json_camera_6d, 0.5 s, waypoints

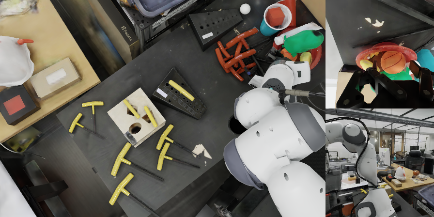R 450 -181 1352, 40 -39 83, -77 -63 8, 76. Camera 1387, 1 -14 -99
{"arm": {"position": [0.450, -0.181, 1.352], "rotation": [-0.495, 0.673, 0.550, -0.772, -0.631, 0.077], "gripper": 0.076}}

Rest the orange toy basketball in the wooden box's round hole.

{"arm": {"position": [0.453, -0.189, 1.367], "rotation": [-0.488, 0.679, 0.548, -0.780, -0.622, 0.076], "gripper": 0.075}}
